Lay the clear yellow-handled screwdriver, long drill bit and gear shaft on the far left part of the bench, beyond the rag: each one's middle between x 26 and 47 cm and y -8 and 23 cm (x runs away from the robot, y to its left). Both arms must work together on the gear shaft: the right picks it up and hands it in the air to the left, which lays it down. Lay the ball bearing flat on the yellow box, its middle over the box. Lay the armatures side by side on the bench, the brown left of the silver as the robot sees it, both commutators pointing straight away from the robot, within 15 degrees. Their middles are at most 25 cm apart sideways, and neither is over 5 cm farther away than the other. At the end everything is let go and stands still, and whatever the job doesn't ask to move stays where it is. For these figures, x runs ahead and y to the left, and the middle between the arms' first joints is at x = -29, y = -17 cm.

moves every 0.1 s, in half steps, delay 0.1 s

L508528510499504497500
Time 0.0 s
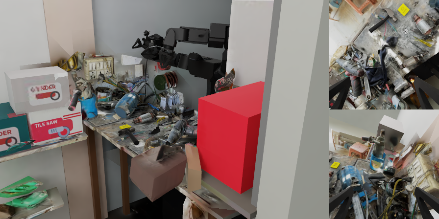C520 R453587777423536448437470572099e478599871 L498590657475595484513520597100e590545664

L520560521499508494500
L536606539498526482492
L549634545499542473492
L550654551501548467491
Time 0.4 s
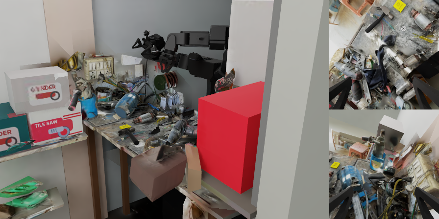C520 R453587777423536448437470572099e478599871 L502602664477596484530523593091e589546662

L553660550500548464495e459522482
L554652553500550464492e446518490
L553646550496550463495
L550650558497552464494
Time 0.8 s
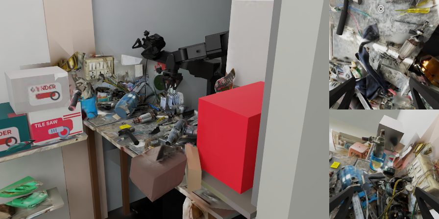C520 R453587777423536448437470572099e478599871 L509630672491599487563516576080e581552658

L555650559499552463500
L552638552500542468500
L545630545500532476500
L537600527500516483500
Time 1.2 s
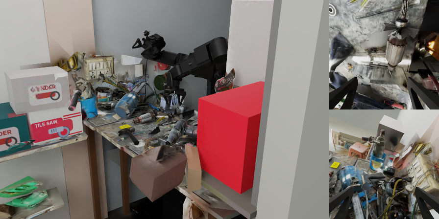C520 R453587777423536448437470572099e478599871 L515656680503599484584506553077e567560656

L530576516501506488500
L517538504
L516520506502502494500
L513510506
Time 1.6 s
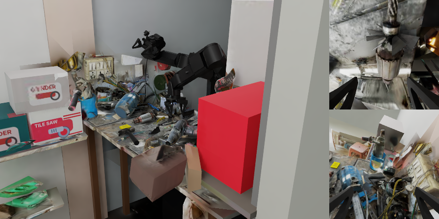C520 R453587777423536448437470572099e478599871 L518665682506599484586503552077e561565654

L511508505
L511508505
L511508505
L509508504
L506506502
L504502501
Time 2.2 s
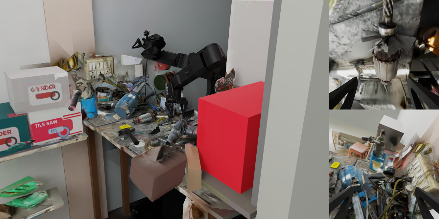C520 R453587777423536448437470572099e478599871 L519666682507599485586502551077e560566654

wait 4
L504522498
L508542496500504500500
L512558496
L511556495
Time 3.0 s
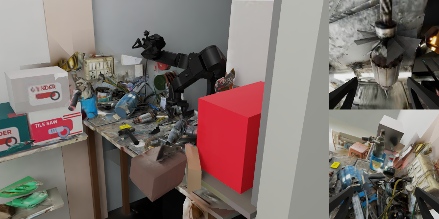C520 R453587777423536448437470572099e478599871 L520673681507598484587501549077e558569653

L506540494
L502526494
L496514495
L496508495
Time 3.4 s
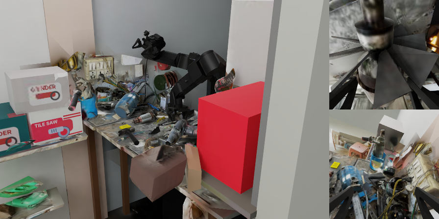C520 R453587777423536448437470572099e478599871 L522679681508599485587500549077e556574651

L498504496
L495502497
L495500497
L495500497
L495500497
L495500497
L497500498
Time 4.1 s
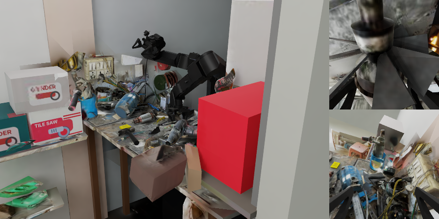C520 R453587777423536448437470572099e478599871 L522679681508599485587500549077e555575651

hold
hold
hold
L498500499500500500460
L498500499500500500460
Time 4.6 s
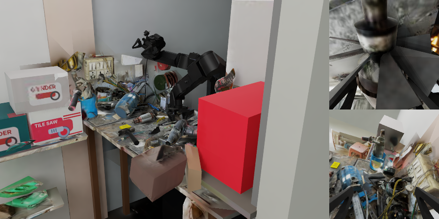C520 R453587777423536448437470572099e478599871 L521679681508598485587501549062e555575651

L500500500500500500460
L500500500500500500460
L500500500500500500460
L500500500500500500460
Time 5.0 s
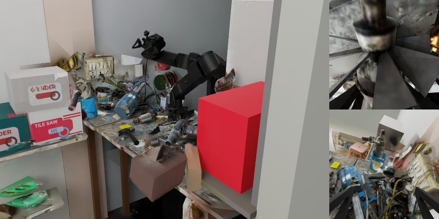C520 R453587777423536448437470572099e478599871 L521679681508599485587501549051e555575651

L509500516
L518498531
L527494542
L534492550505504496490
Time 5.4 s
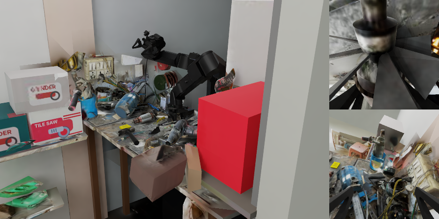C520 R453587777423536448437470572099e478599871 L522679683507598483585504552051e555575652

L517476536505514496490
L494458516503522499490
L469462496499544504490
L453464483498566511490
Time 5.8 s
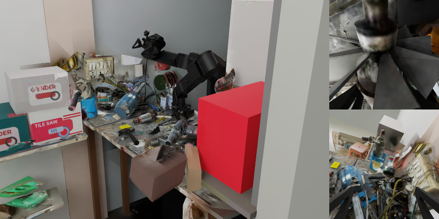C520 R453587777423536448437470572099e478599871 L526678688509598485595496532051e553574653

L449470480496568509490
L453472483497568508490
L454474486500568507490
L456478487500568507490
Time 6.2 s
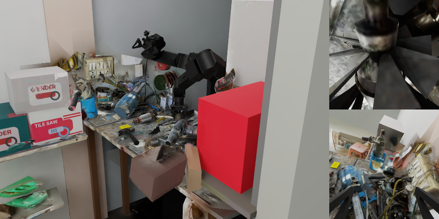C520 R453587777423536448437470572099e478599871 L520676684498598483598498478051e553574653

L461486490501568506490
L469490496503568502490
L473492494505566503490
L475492495505566503490
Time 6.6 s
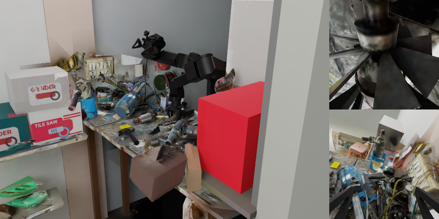C520 R453587777423536448437470572099e478599871 L512677681488598485572498430051e554578651

L484496502506540502490e512494496
L495504504503518499490e498480511
L497500491497508501490
L492496487495502504490
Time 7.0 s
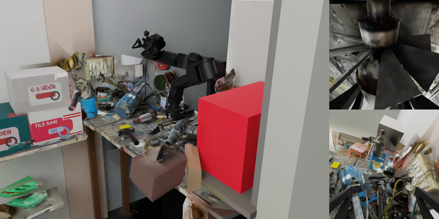C520 R453587777423536448437470572099e478599871 L510679682487599492556501417051e555581649

L493498488
L495500489e493484510
L495498487e495482511
L501500488
